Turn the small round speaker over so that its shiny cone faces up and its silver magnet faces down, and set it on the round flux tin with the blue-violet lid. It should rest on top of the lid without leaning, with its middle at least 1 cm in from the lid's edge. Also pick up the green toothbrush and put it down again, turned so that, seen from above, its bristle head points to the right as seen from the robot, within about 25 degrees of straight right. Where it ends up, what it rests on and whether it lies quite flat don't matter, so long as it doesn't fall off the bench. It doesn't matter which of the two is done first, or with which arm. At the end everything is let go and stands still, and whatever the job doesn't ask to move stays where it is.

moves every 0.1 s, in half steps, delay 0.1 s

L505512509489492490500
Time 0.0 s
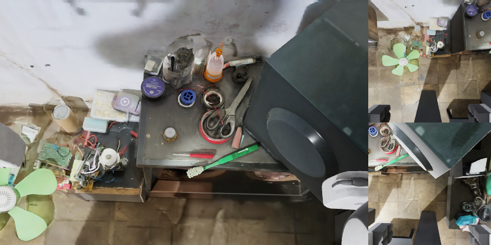C568 R572651279502600500600498495078e562565163 L419652294500600499600499492079e408565181

L511524517480482482500
L515536528468474475500
L516546537461470470500
R475510509 L518550545455470469500
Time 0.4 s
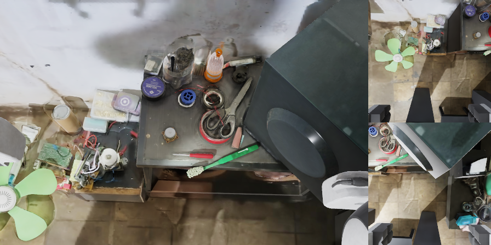C568 R572651279502600500600498495078e562565163 L420654294509599494600491500079e408563185

R448518515 L520554548452470468500
R423528524 L521548546457474472495
R406538530500498500500 L521544541462476476495
R401546533498496501500 L520538537466478476500
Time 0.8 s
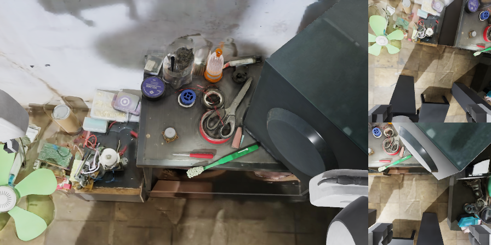C568 R566652280502600501600498496078e562565165 L422660299526594478596478517072e408559202

R429540525 L517524527475486482500
R432540528497496502500 L515522524476486484500
R428538532497494502500 L516520523477486481500
R415540538497490502500 L517524524473482479500
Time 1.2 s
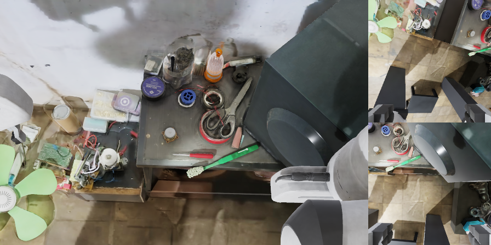C568 R556656283502600501600498499078e563563170 L423664302534589470593473526072e408558213

R428534532497492502500 L514522522478486483500
R428540535497492502494 L513526525478486483500
R425544539497492502494 L514528527475484482500
R417550541497490502500 L515530528473482479500
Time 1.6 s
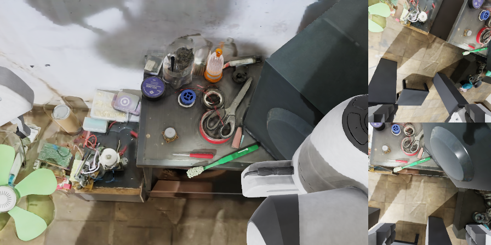C568 R545661287502600501600498506071e563560179 L425666305545582465587468537072e409559222

R430542536497494502500 L511526526478486483500
R430548539497494502496 L510528527478486483500
R430552543497492502500 L512528528477486481500
R423558547497490502500 L512528528473482479500
